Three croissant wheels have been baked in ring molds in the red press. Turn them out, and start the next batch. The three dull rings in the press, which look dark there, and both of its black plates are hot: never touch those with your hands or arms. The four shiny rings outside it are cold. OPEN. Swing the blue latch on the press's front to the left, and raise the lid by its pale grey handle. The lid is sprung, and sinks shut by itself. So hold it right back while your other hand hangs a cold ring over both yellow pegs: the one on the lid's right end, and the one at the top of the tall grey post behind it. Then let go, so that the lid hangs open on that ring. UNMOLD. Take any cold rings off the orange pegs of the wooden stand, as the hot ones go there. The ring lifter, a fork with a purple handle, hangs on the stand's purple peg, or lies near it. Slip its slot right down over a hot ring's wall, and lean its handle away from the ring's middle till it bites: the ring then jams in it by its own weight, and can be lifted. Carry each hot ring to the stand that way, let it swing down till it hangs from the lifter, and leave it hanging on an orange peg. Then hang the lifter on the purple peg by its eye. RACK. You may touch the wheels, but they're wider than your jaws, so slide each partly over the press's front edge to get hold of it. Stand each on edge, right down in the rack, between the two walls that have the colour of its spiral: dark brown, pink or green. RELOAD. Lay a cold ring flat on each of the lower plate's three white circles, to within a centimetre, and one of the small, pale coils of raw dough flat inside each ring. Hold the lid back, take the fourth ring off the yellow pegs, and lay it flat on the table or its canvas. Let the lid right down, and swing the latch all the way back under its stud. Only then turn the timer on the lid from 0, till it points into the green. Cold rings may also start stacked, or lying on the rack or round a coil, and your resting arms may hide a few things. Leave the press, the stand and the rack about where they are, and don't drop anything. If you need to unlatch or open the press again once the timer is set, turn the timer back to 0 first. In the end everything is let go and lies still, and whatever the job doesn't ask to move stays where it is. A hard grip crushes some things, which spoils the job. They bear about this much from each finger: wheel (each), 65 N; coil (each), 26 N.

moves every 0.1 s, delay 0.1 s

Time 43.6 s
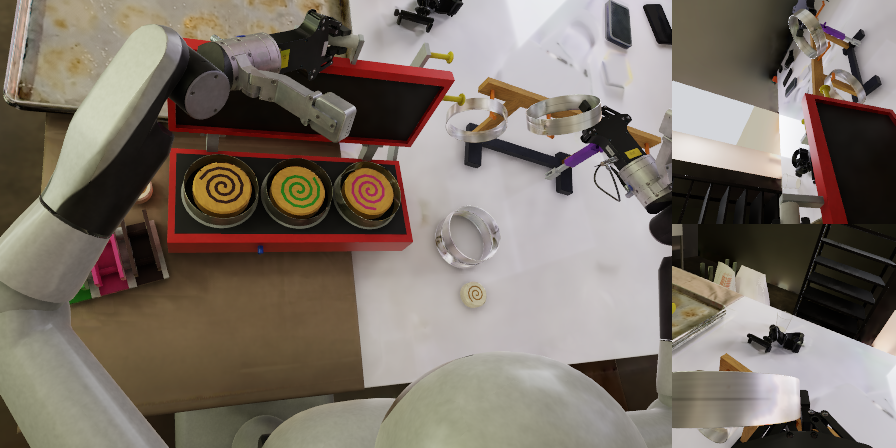C565 R657638382461516591578454541004e680640243 L540631372577525559504590456019e452646272

R446474530518482468497e491486540 L500498501
R440482524517481470497e488489539 L500498501
R437494518514480472497e487491537 L501498501
R439504513511480474497e485493535 L501498501
R443509508510481476497e485495532 L500498501
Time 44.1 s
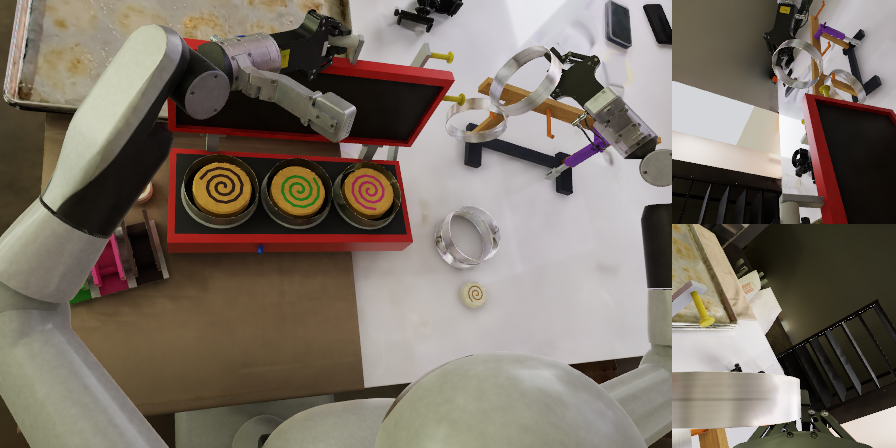C565 R626633390438517577525412540004e674635260 L540631372577525559504590456019e452646272

R451514504508483480497e486497527 L500498501
R461515501505485484497e488499522 L501498501
R472513501503489488497e490500516 L501498501
R484507501502494494497e494500509 L500498501
R494503500e498500503 L500498501
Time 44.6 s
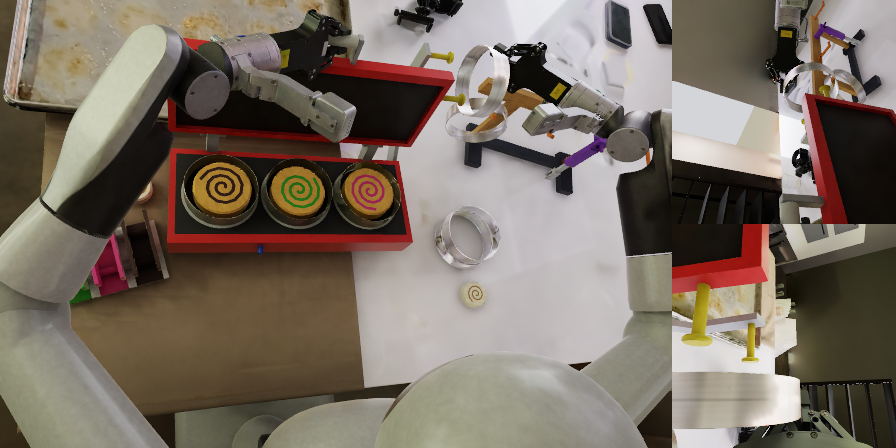C565 R611638390429526565497406534004e669634269 L540631372577525559504590456019e452646272

L501498501
L501498501
L500498501
L500498501
L501498501
L501498501
L500498501
L500498501
L501498501
L501498501
L500498501
L500498501
L501498501
R484500500e499500502 L501498501
R455501499e496498505 L500498502
R446501496e495498506 L500498502
R466500495e497498504 L501498501
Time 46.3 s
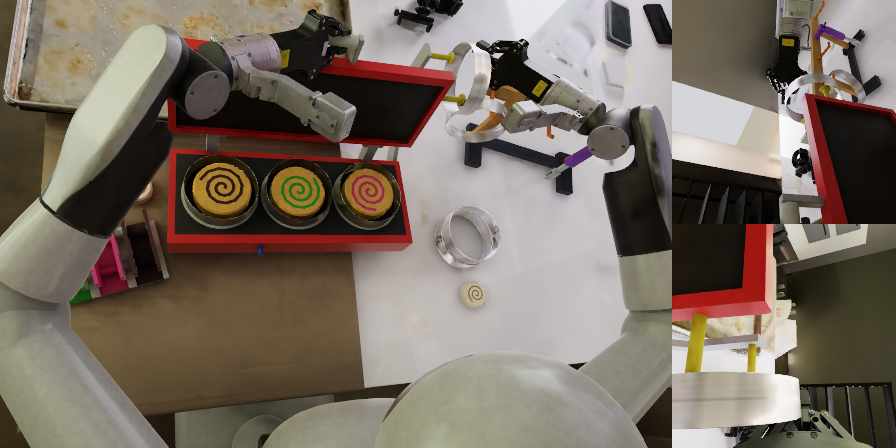C565 R598639390429526566497406534005e668634271 L540631372577526558504590456019e452646272

R488498497 L500498502
R498498499 L500499502
R498498499 L500499502
R498498499 L500499502
L500499502
L500499502
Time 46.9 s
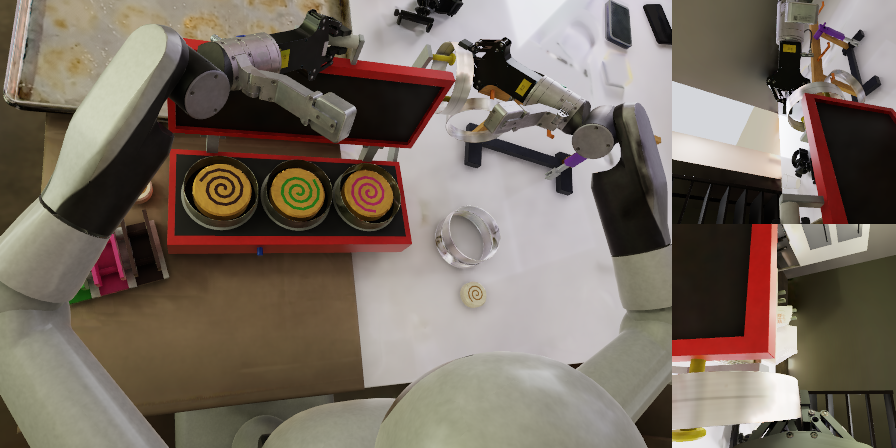C565 R596639389429526565497406534005e668633271 L540631372577526558504590456019e451646272

L500499502
L500499502
L500499502
L500499502
L500499502
L500499502
L500499502
R500501499 L501498498
R500501498 L501498494499500500490
R501501498 L501498493
R503501498 L501498493499500500490
R503501498e502493496 L501498493
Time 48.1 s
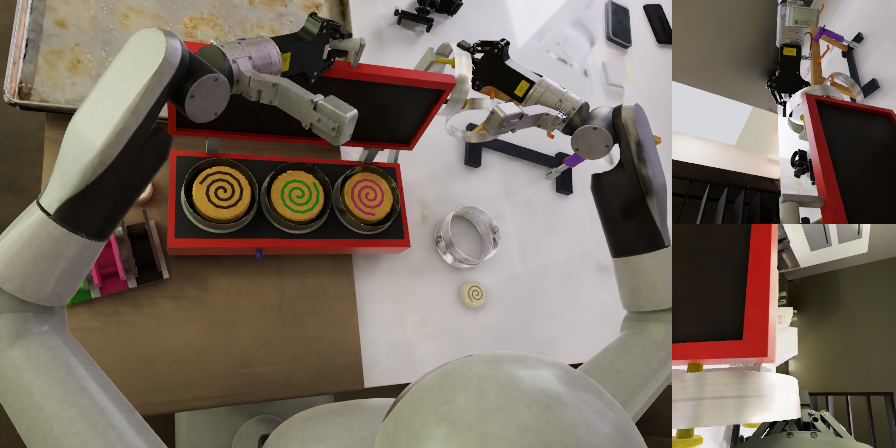C565 R595639388428526565497406534004e668633271 L540630370577526558504589455019e451646271

R503501498e501492496 L501498493498500500490
R502498498 L501499494
R501499498 L501498494
R501500498 L501499495499500500490
R502500499 L501499495
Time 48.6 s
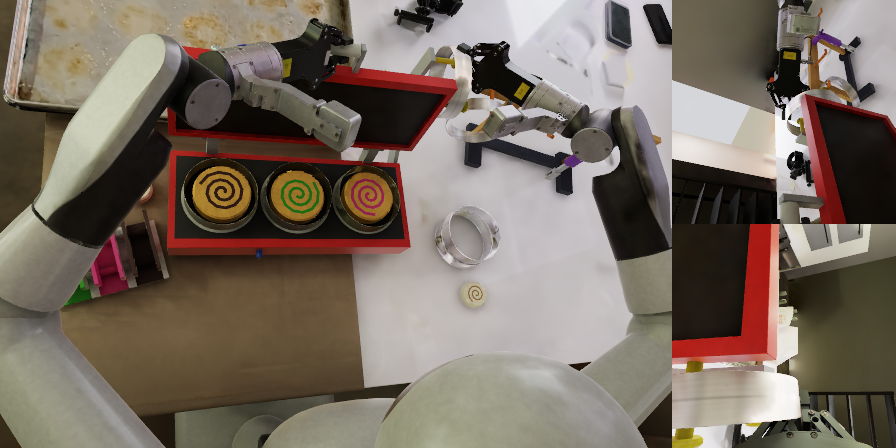C565 R595639387428526565497406534004e668632270 L541630366577527558504588453019e449646270

R503500499 L501499495
R502501499 L501499496499500499490
R502501499 L501499496
R502500500 L501499497
R503500500 L501499497
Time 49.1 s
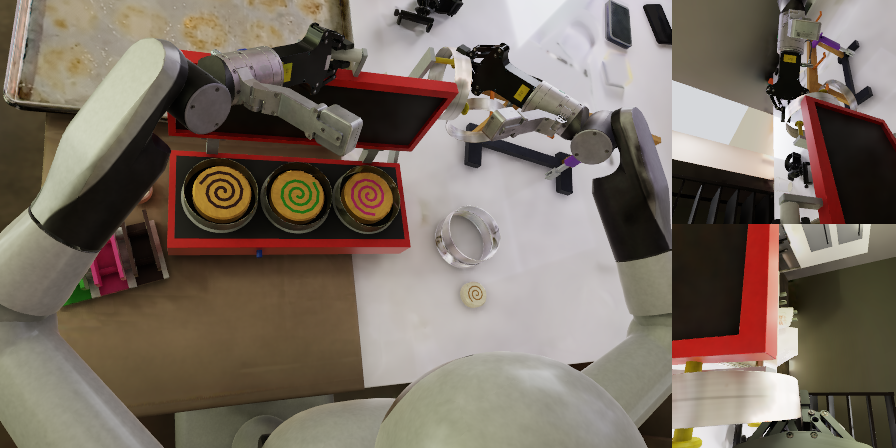C565 R595640386428526565497406534004e669631269 L541629365577528557505587452019e449646269

R503501500e500495498 L501499497
R503501499e501495498 L501499497499500500490
R502500499 L501499497
L501499497
L501499496
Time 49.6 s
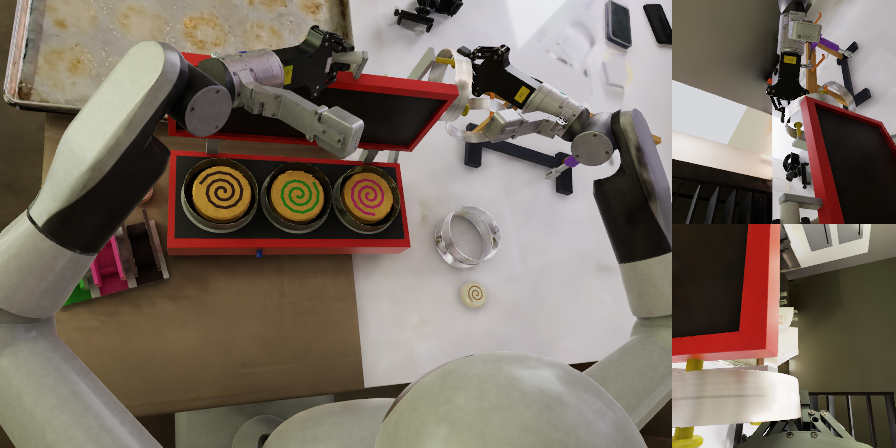C565 R595640386428526565497406534004e669631269 L541629364577528557505587451019e448646269

R501500500 L501499496499501500490
R502500500 L501499496
R502501500 L501499496
R502500501 L501499497
R502500501 L501499498
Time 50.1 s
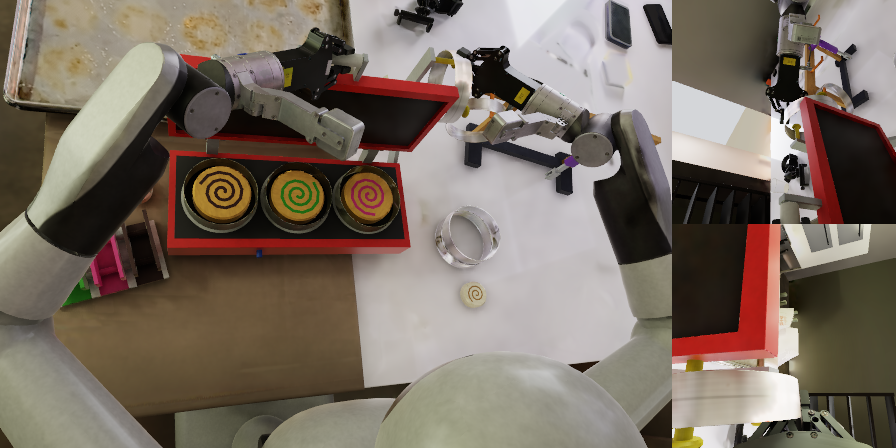C565 R595640385428526564497406534004e669631268 L541629362577529557504587450019e448646268

R502500501 L501499498
R502500501 L501499498
R502500502
R502500502
R502500502
R502500502
R503500502
R503500502
R502500502
R502500502
R503500502
R503500502500501500519 L500500500500500500516
R502499502500501500519 L500499500500500500516
R501499501500500500514 L500499501500500500513
hold
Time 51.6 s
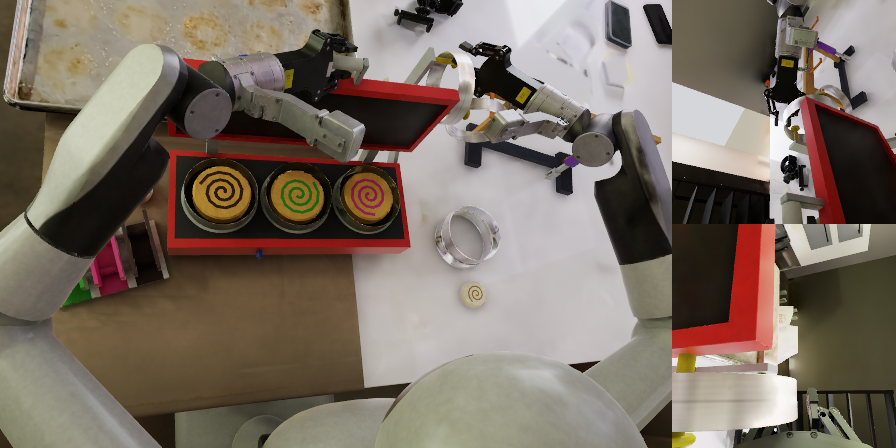C565 R596640386429526565497406534022e669631268 L541629362578529556504586450033e448646268

hold
hold
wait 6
L492497493499502500500e493498494
L472487474500507500500e478491480
L449473452502512501500e463484462
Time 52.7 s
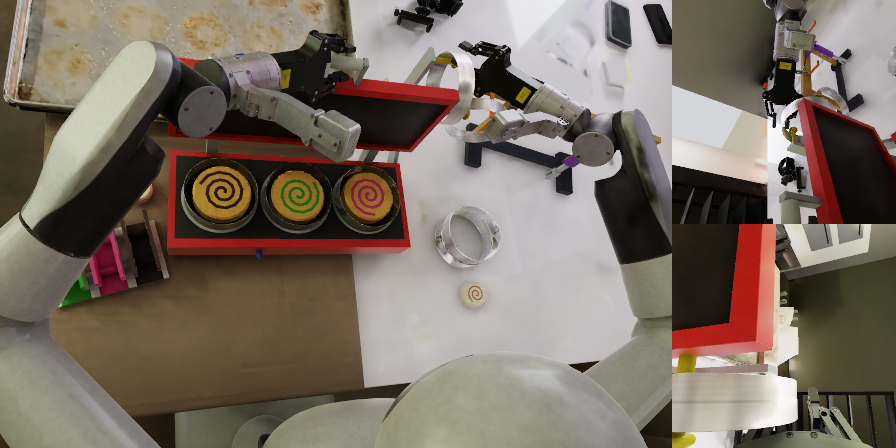C565 R596640386429526565497406534022e669630268 L537627357581529551501586449034e444644264

L437466439504513502500e460482450
L442467440506511502500e466485450
L461478458505507501500e479491464
L483491482503502500500e491497484
L497499495
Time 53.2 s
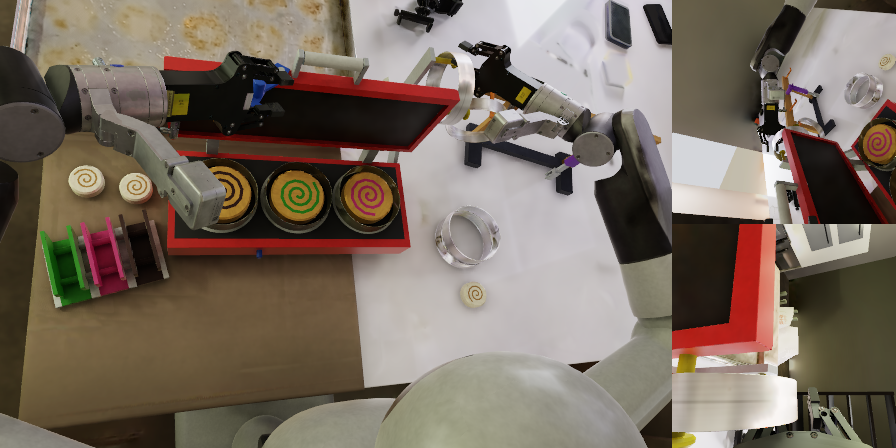C565 R596640386429526565497406534022e669630268 L515615333588528539491589455034e432638246

L501500498
hold
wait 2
L493507502498499501500e498500496
L472526507493494501500e492500483
L445549511486487501500e486501465
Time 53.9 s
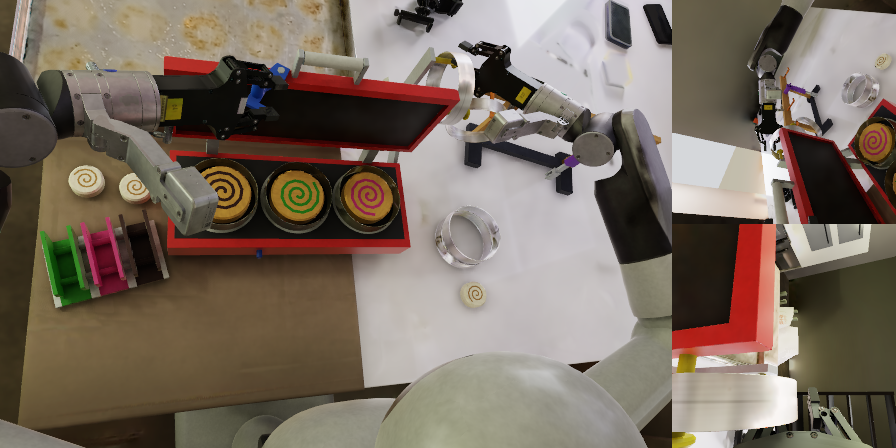C565 R596640386429526565497406534022e669630268 L508622334585532542493586449034e429639238

L421567508481482501500e483501451
L408577498478479500500e485502443
L405578486478478497500e490502439
L413572476480479495500e495501442
L431558473484482496500e499501453
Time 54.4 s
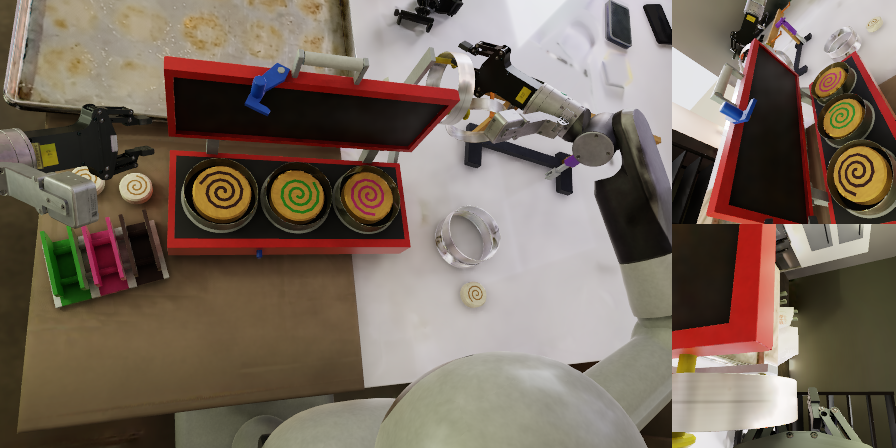C565 R596640386428526565497406534022e669630268 L469656328572544554517564425034e425639218

L457535480490489497500e501500471
L484515491496496498500e501500489
L496505498
hold
hold
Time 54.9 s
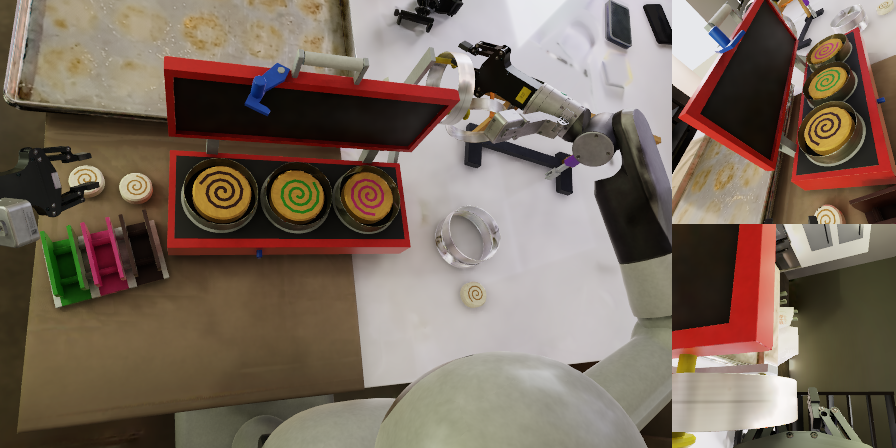C565 R596640385429527565496406534022e671630265 L458665323568547557526557422034e425639208

hold
R504499496501501497500e503499495
R514498487504504488500e510496482
R528494477507507480500e516495468
R533488471510509479500e519499461
R530484473511509483500e516504463
R519487480507506490500e510505475
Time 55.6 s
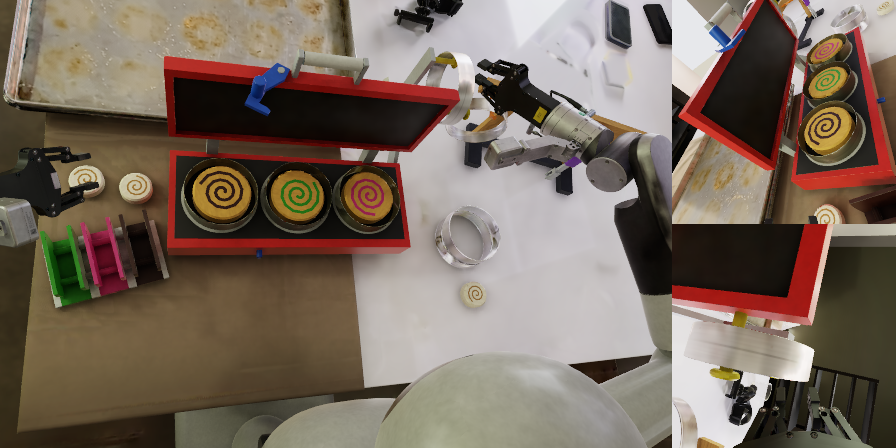C565 R608638376447537576471407524022e675629257 L458665323568547557526557422034e425639208

R508492491503502496500e504503489
R502496498
hold
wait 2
R502505501500501498500e500501499
R504520504500503493500e500499501
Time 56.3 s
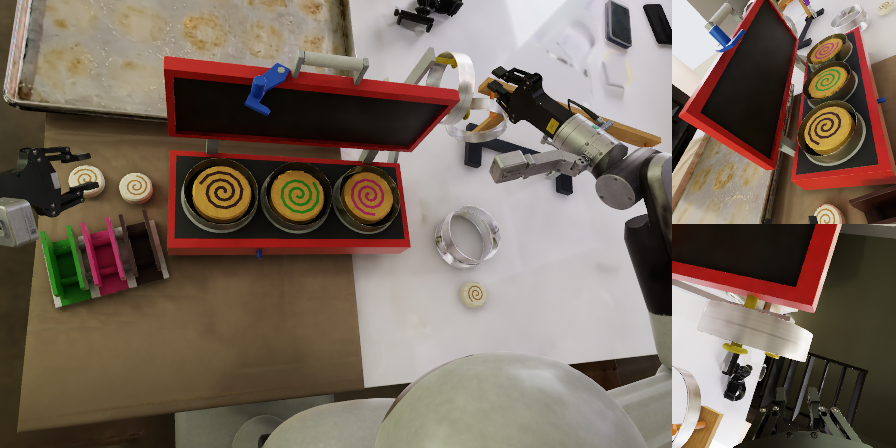C565 R610637374450537578467408522022e677630253 L458665323568547557526557422034e425639208

R506539506499505487500e498497503
R507551506499506481500e497495506
R508554505501506476500e496494508
R508554502503505474500e496493508
R506549498504503475500e495493508
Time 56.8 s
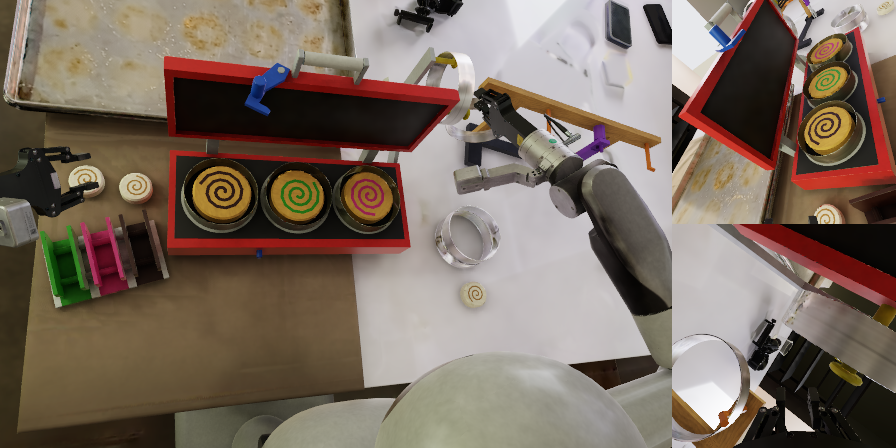C565 R617664377479548585435428524022e676628255 L458665323568547557526557422034e425639208

R503540495505500476500e495493508
R499531494506498479500e496493507
R497523493507497483500e496494506
R495516493506497488500e497495504
R495509495503498493500e498497503
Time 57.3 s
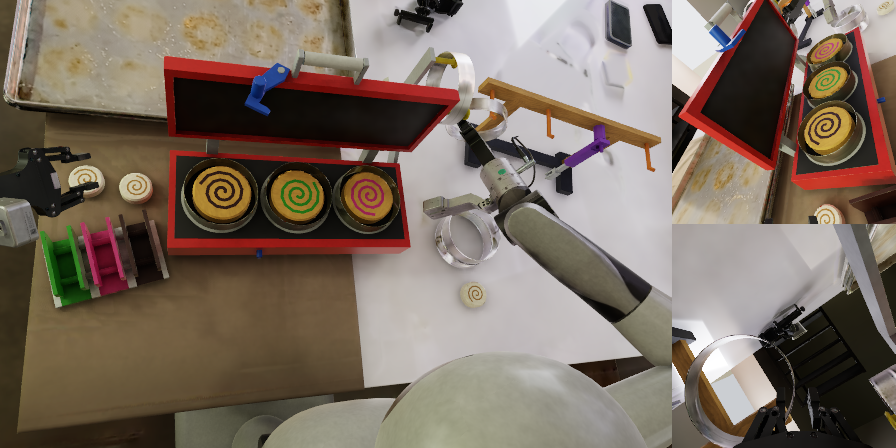C565 R617676375491541591416448515022e674625258 L458665323568547557526557422034e425639208

R496503498501498497500e499498501
R498501499
hold
hold
hold
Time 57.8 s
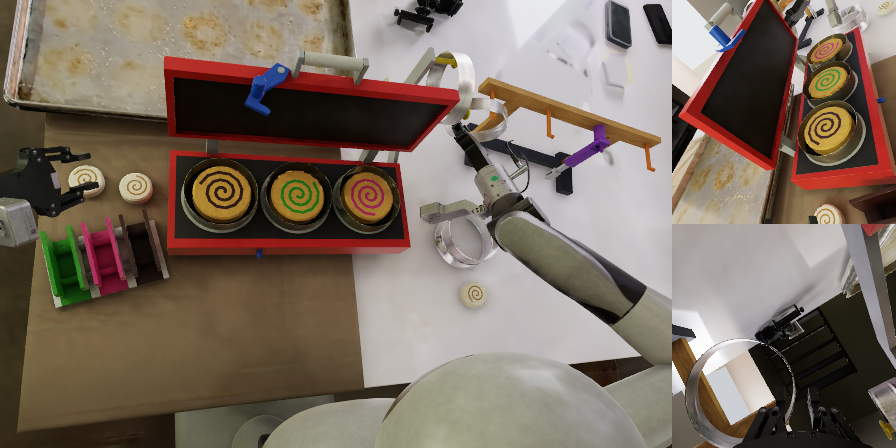C565 R616676374490541591414450513022e673624260 L458665323568547557526557422034e425639208

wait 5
R503501508e497498505
R508502525499501500500e490493517
R510502537e484491526
R506501532e486494522
R502502515e493498511
R501502503
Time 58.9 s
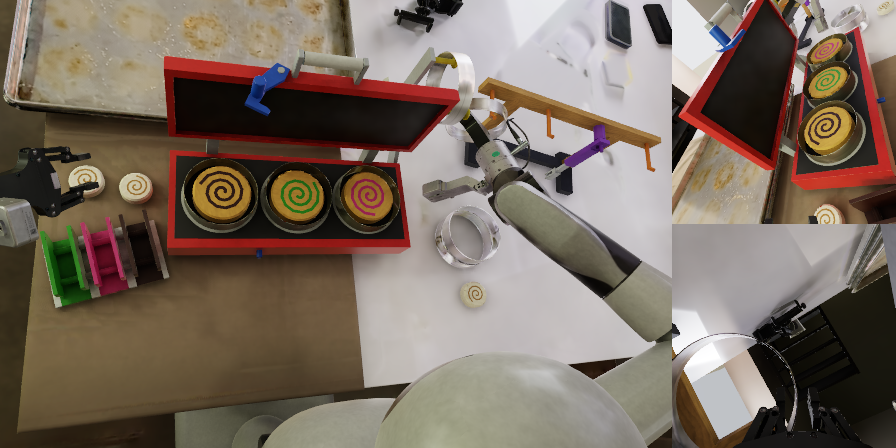C565 R618676387491541591414451514022e668622266 L458665323568547557526557422034e425639208

hold
hold
hold
R501501500500501501478
R501501500500501501478
R501501500500501500490
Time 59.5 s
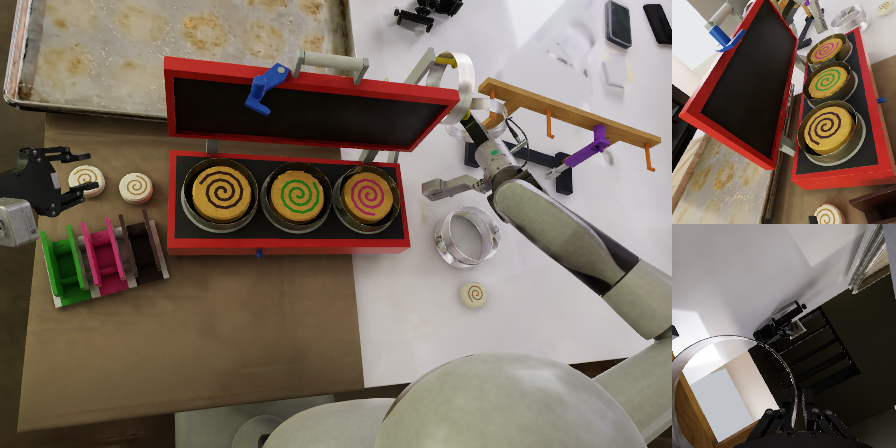C565 R618677387491542591414450515003e668621266 L458665323568547557526557422034e425639208

hold
hold
hold
R499493500
R499488500
R499485501
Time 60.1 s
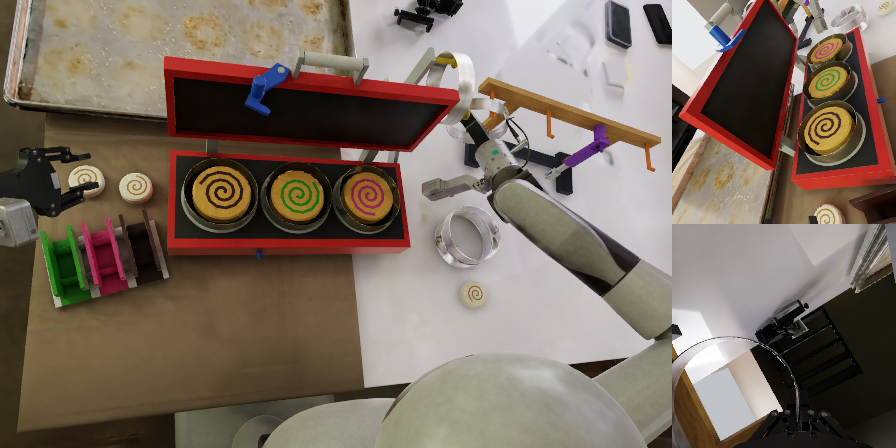C565 R618675387492542591414450515003e668622266 L458665323568547557526557422034e425639208

R500485500e505507495
R501484500e506509495
R502489500
R501495500
R501498500
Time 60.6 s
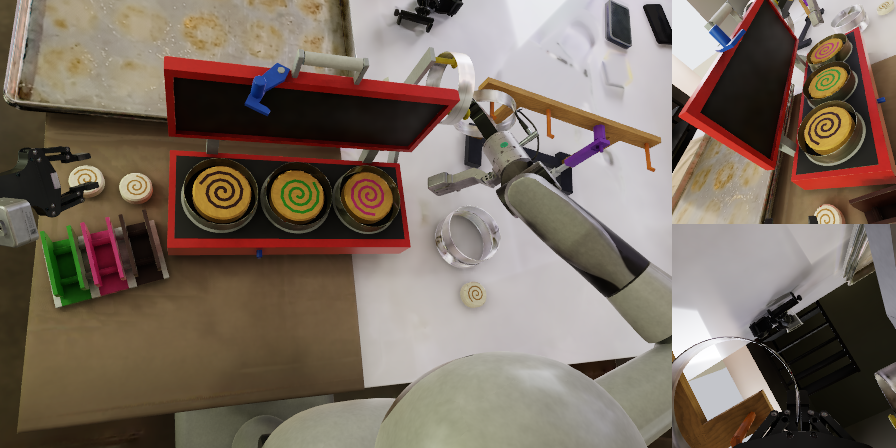C565 R618669387491542591414450515003e670623265 L458665323568547557526557422034e425639208

R502499500
R502499500
R501498500
hold
hold
hold
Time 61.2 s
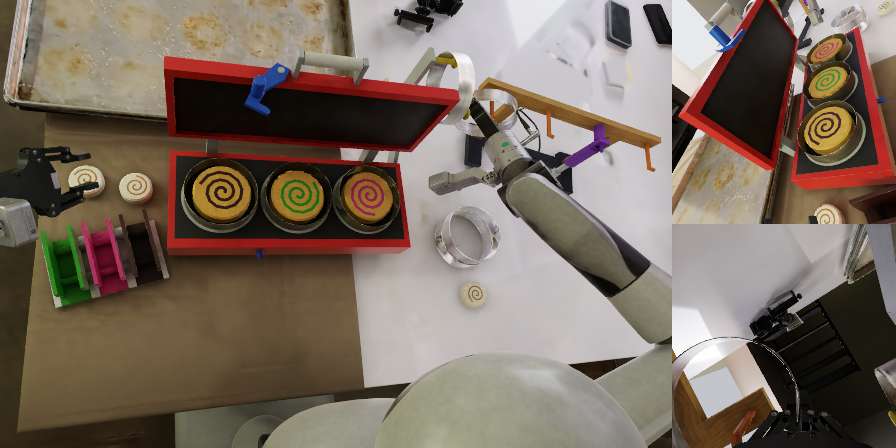C565 R619668387492541591415450515003e671624263 L458665323568547557526557422034e425639208

hold
R502497499500502503498e501502498
R507487496498507509498e504505495
R512477490495513517498e507508491
R513471483493516523498e509511488
R511470474491517526498e510513485
R507472467489514526498e510513484
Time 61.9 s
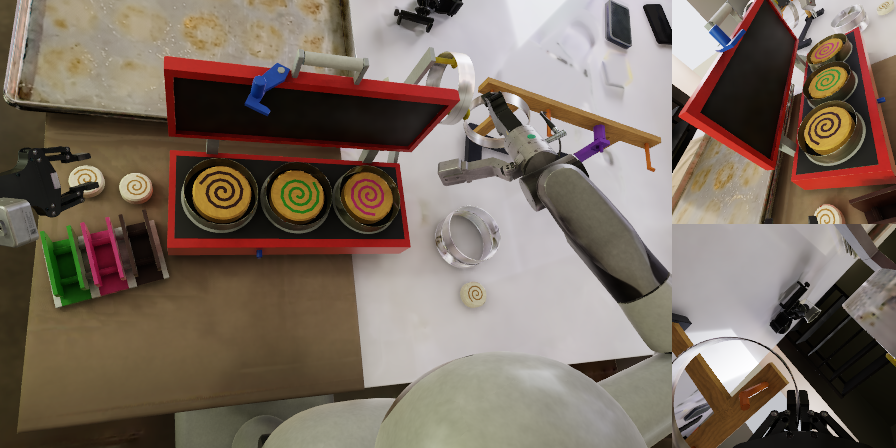C565 R624658379498552585441430541003e673627260 L458665323568547557526557422034e425639208

R502476464489509523498e509512484
R499480468491506519498e507510486
R498487479495503512498e504506492
R500495492498501504498e502503497
hold
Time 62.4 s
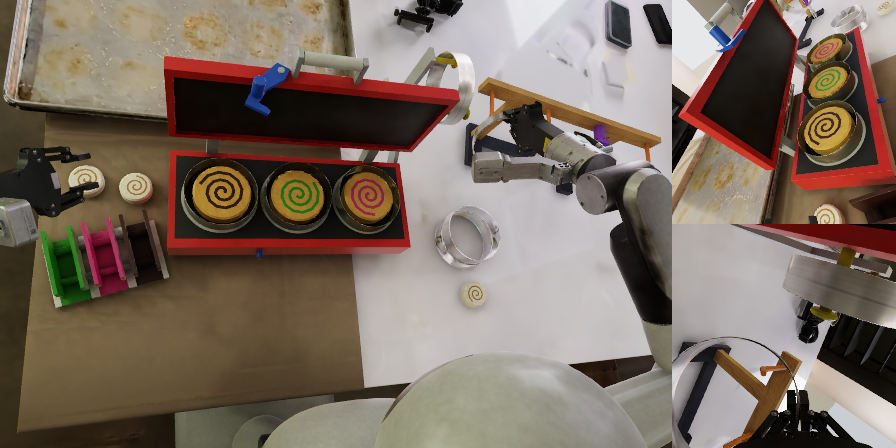C565 R624649366490562578465425556003e677631254 L458665323568547557526557422034e425639208

R500502501
hold
hold
R514506499498505503498e502503496
R553519495493519513498e507510483
R598541482487535526498e512521467
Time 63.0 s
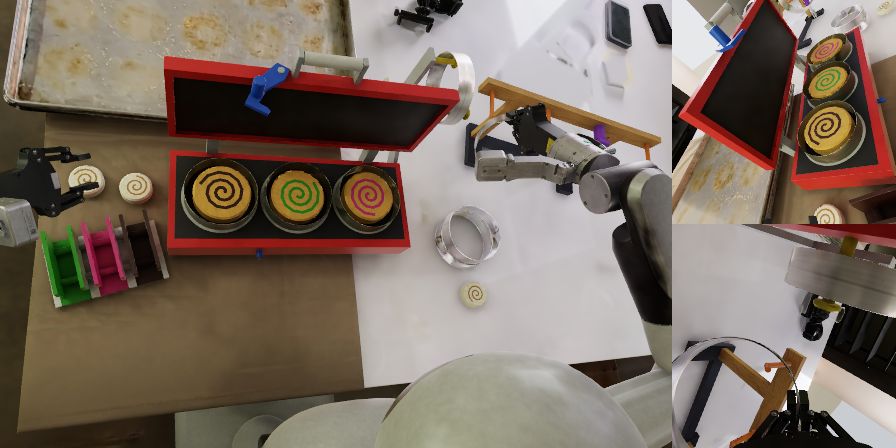C565 R639655365496568574487427567003e679636248 L458665323568547557526557422034e425639208

R625561463483547536498e513531455
R625581440480552543498e509538449
R605594423479552545498e504540449
R573589421482547543498e498541455
R540570435487536536498e495535465
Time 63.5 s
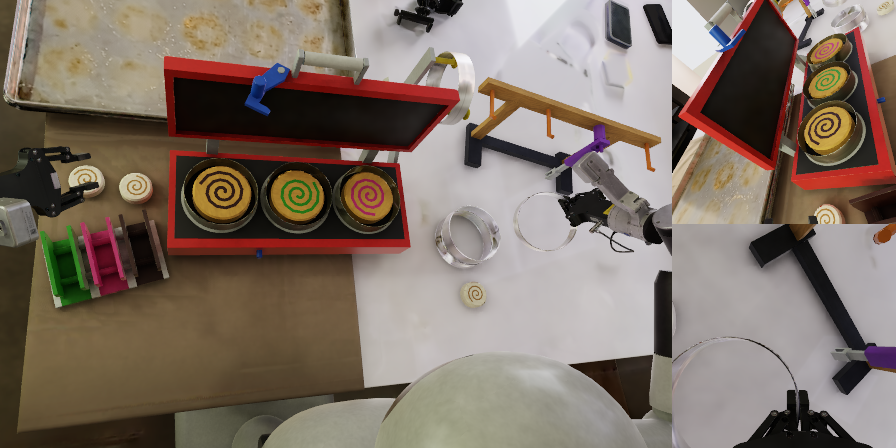C565 R690697335490588547584482552003e682649230 L458665323568547557526557422034e425639208

R519544458492522523498e495522479
R506517483497509510498e498509492
R500503497
hold
hold
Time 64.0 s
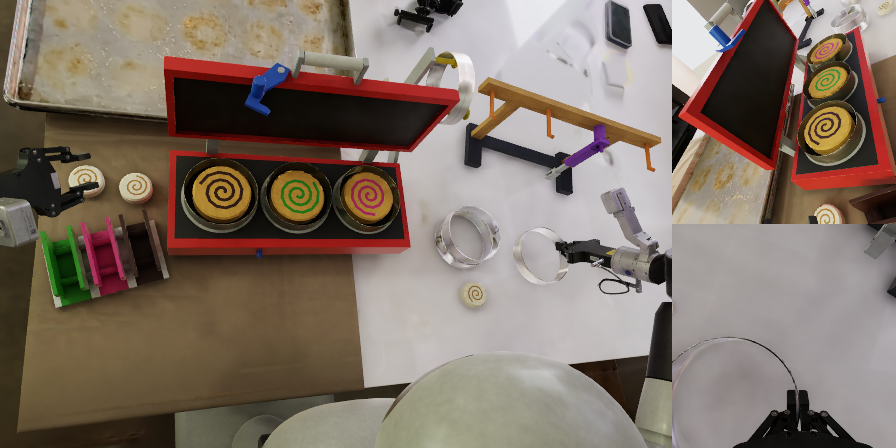C565 R693704327484588544591497540003e681656223 L458665323568547557526557422034e425639208

hold
R500507500e500502499
R500520500e499504498
R500524500e499505498
R500514499e499503498
R500503500
hold
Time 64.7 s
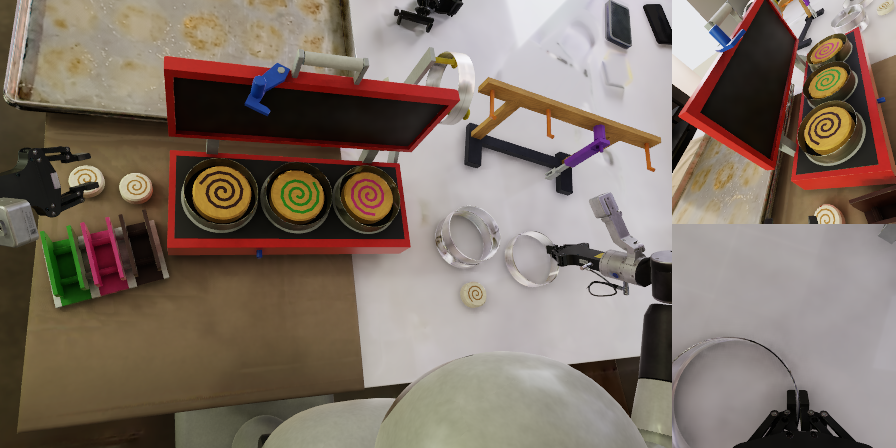C565 R693711327483588544592497540003e681657223 L458665323568547557526557422034e425639208

hold
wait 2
R500499500500500500540
R500499500500500500540
R500499500500500500530
R500499499500500500510
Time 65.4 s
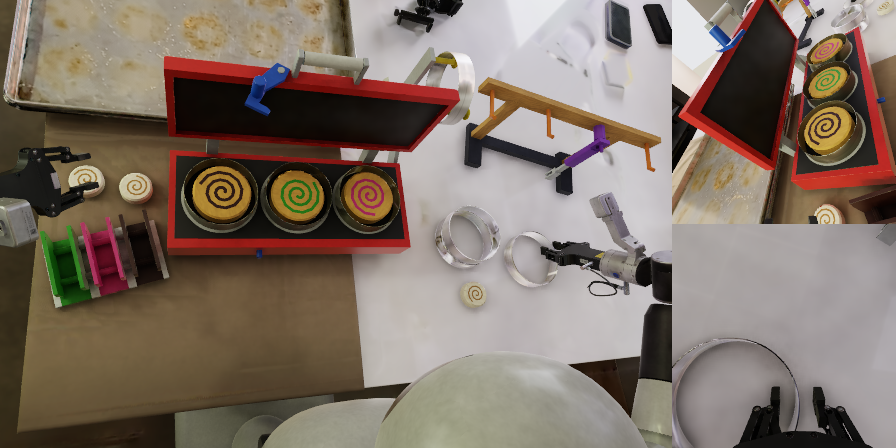C565 R693711327483588544592497540041e681657223 L458665323568547557526557422034e425639208

hold
hold
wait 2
R496490509502501499500e501498502
R488474524506503499500e502494506
R485469527507502499500e502493507
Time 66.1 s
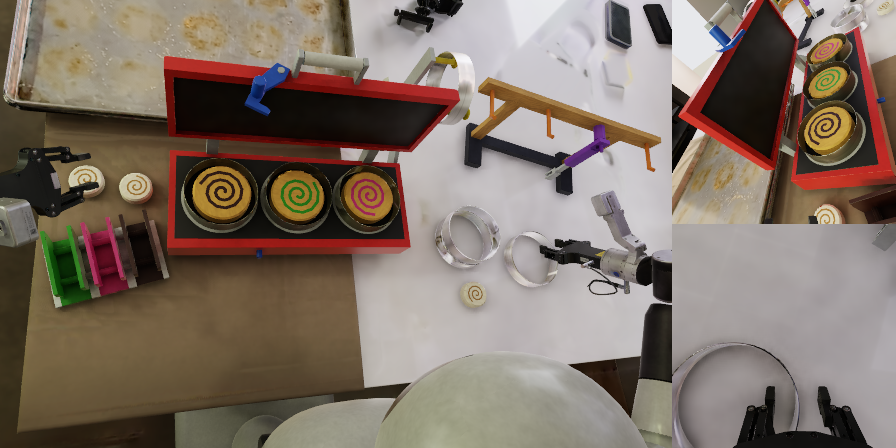C565 R690705332485586549593495537041e681657223 L458665323568547557526557422034e425639208

R491482514504500499500e501496504
R498494504
hold
hold
hold
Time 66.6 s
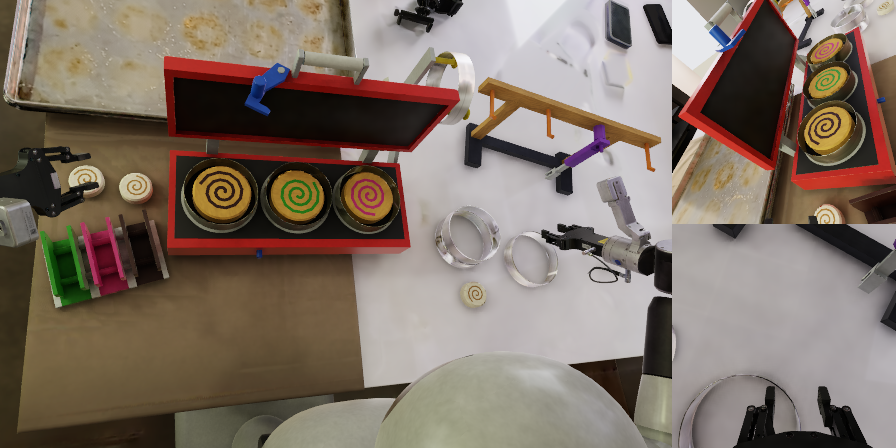C565 R689702335485585551593494537041e681656225 L458665323568547557526557422034e425639208

R500499503e500500501
R499497509503501500500e500500503
R499493518506503501500e501499505
R498491524507505502500e501499508
R500488529508506502500e501498510
R502485532509508502500e501497511
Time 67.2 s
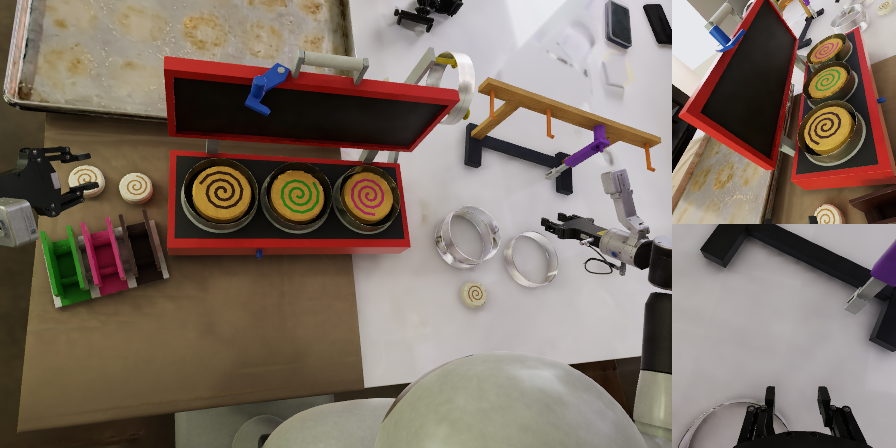C565 R688699344487579560595494529041e681655227 L458665323568547557526557422034e425639208

R504483532510510503500e501497511
R506483530509511503500e501496511
R509484527508512503500e501495511
R511484524507512503500e501495511
R513486518505512502500e501495510
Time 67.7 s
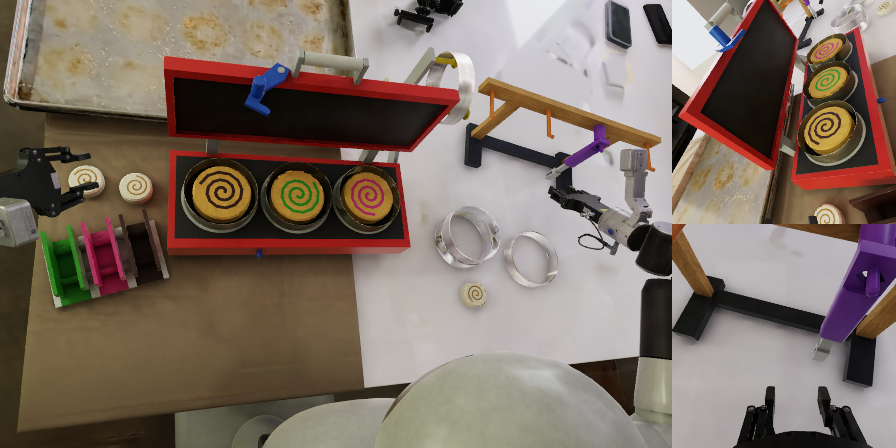C565 R692691359498568573600498505041e682653232 L458665323568547557526557422034e425639208

R512487514504511502500e500495508
R510490511503509502500e500495507
R509493507501507501500e500496505
R506495504501504501500e500497503
R502496502e500498501
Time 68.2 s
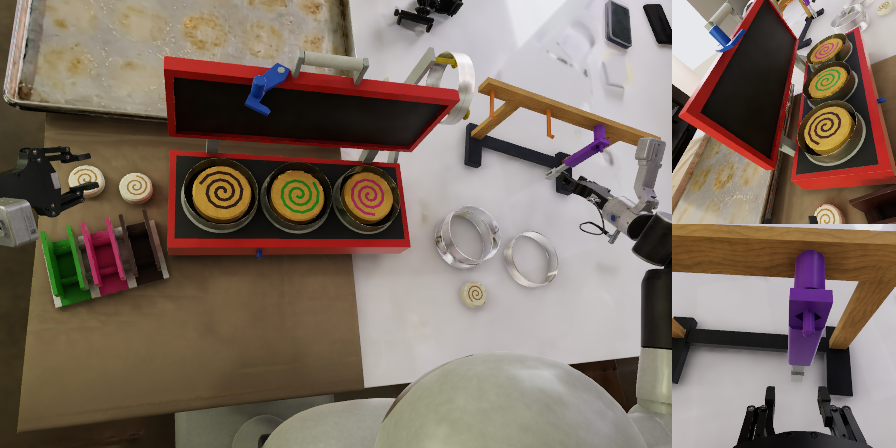C565 R696688363505566575600502492041e682652235 L458665323568547557526557422034e425639208

R501498501
R501499501
hold
hold
hold
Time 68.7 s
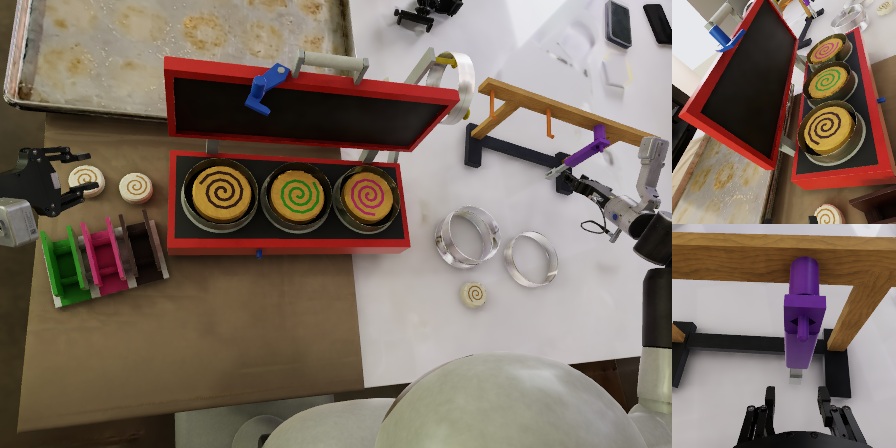C565 R697688363505566575600501492041e682649237 L458665323568547557526557422034e425639208

hold
R499501503e501494503
R497502511e501479509
R499503518499501500500e500463518
R505503520498503498500e497456525
R509502518498504497500e494459525
R510494512500504497500e494472517
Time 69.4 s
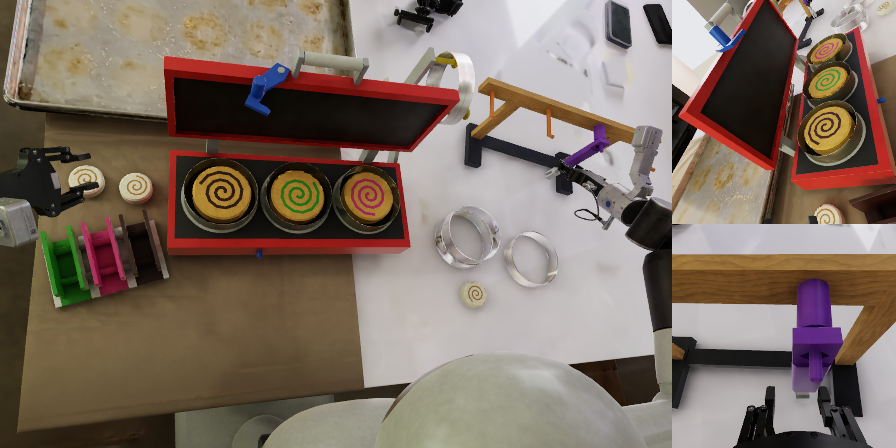C565 R697688372508566575599502487041e681637243 L458665323568547557526557422034e425639208

R505495506e497488508
R502500500
hold
hold
hold
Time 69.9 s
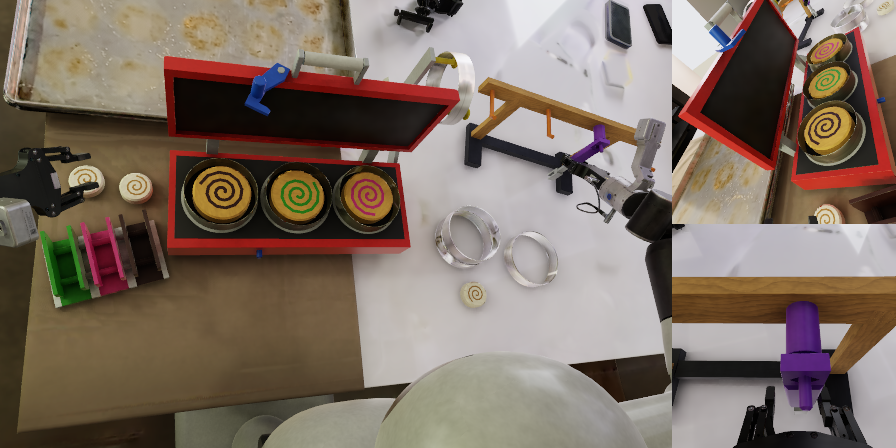C565 R698688373510566575599501486041e680632246 L458665323568547557526557422034e425639208

hold
hold
hold
hold
hold
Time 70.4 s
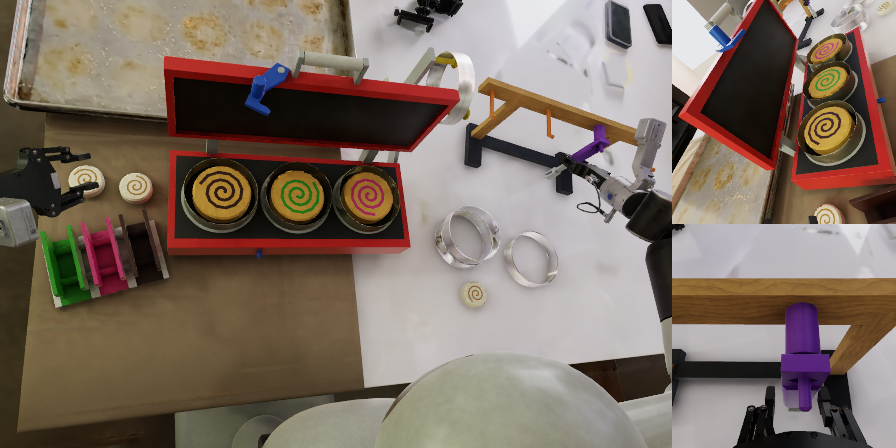C565 R698688373510565575599501486041e680632246 L458665323568547557526557422034e425639208

hold
hold
hold
hold
hold
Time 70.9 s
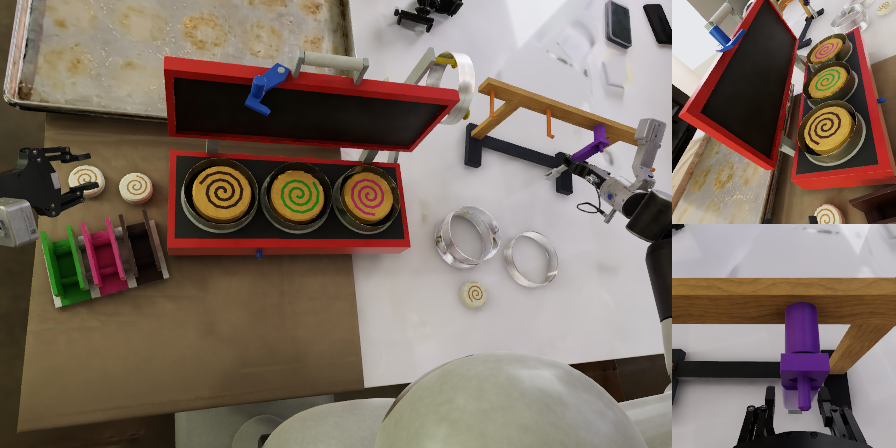C565 R698688373510566575599501486041e680632246 L458665323568547557526557422034e425639208

hold
hold
hold
hold
hold
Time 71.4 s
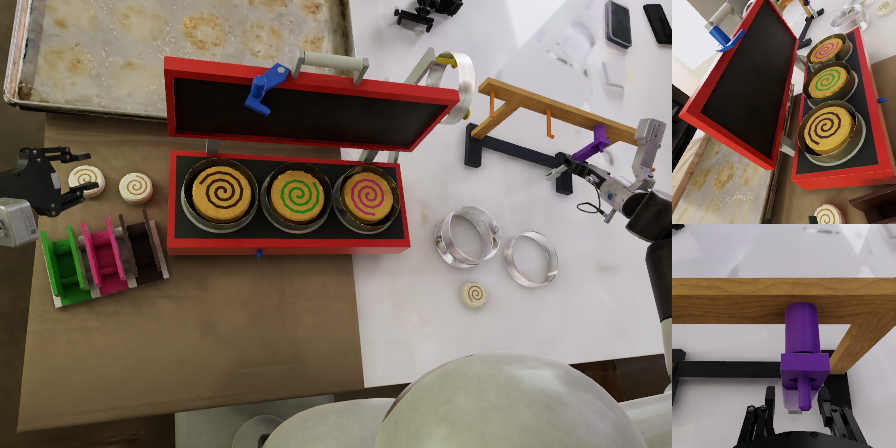C565 R698688373510566575599501486041e680632246 L458665323568547557526557422034e425639208

hold
hold
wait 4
R500500500500500500460
R500500500500500500460
R500500500500500500473
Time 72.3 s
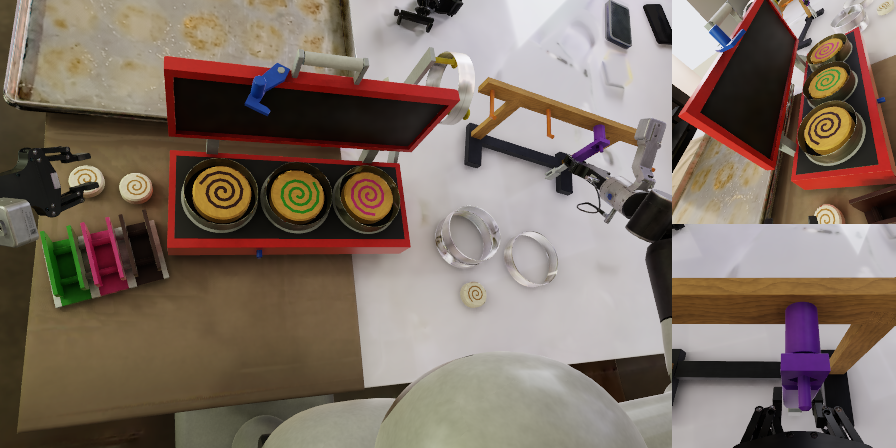C565 R698688373510566575599501486026e680633245 L458665323568547557526557422034e425639208

R500500500500500500476
R500500500500500500476
R500500500500500500476
R499499496
R498498491
R497496491
R498496494
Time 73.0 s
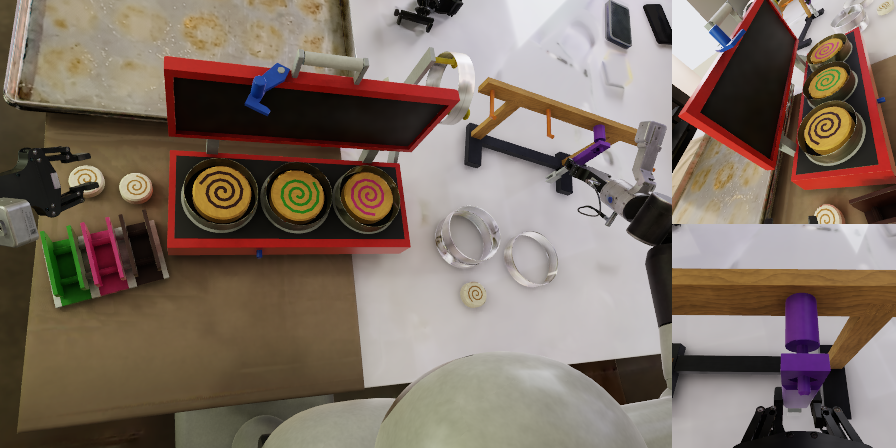C565 R698687370510566574599500486026e681638242 L458665323568547557526557422034e425639208

R498497495
R498497494
R498498494
R498497495
R498498495
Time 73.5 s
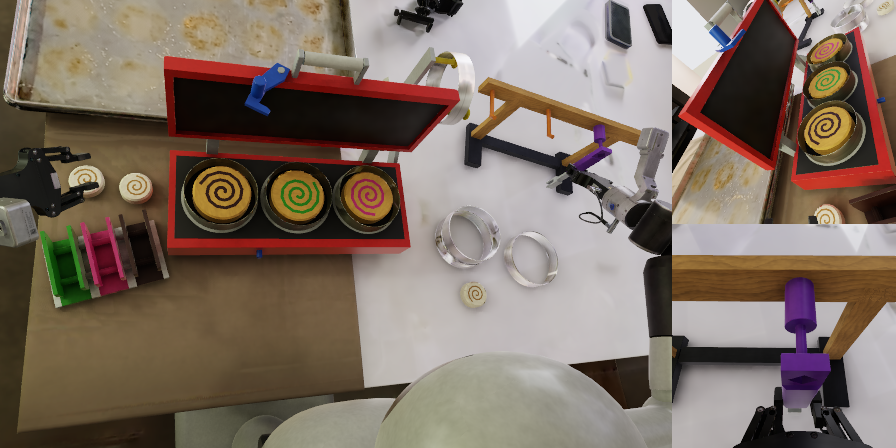C565 R697687366510566574599500486026e682645239 L458665323568547557526557422034e425639208

R498498495
R498499497
R498499497
R499498497
R499499497
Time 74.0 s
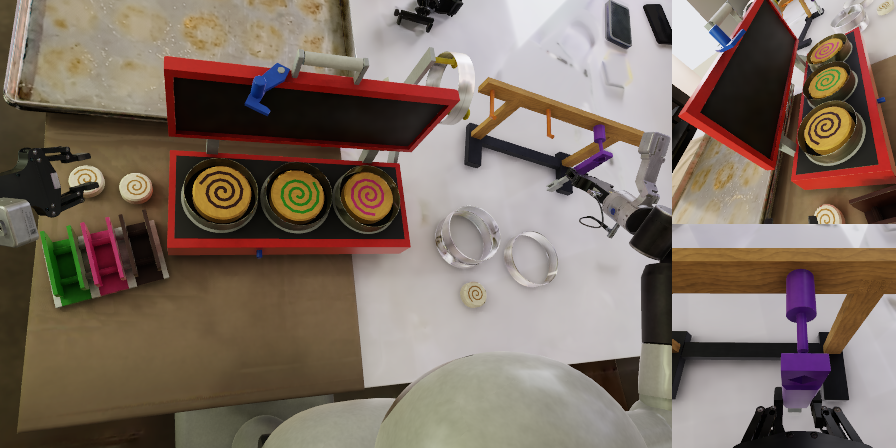C565 R697686364510566575599501486026e682651237 L458665323568547557526557422034e425639208

R500499497
R499500497
R499501497
R499501497
R499501497
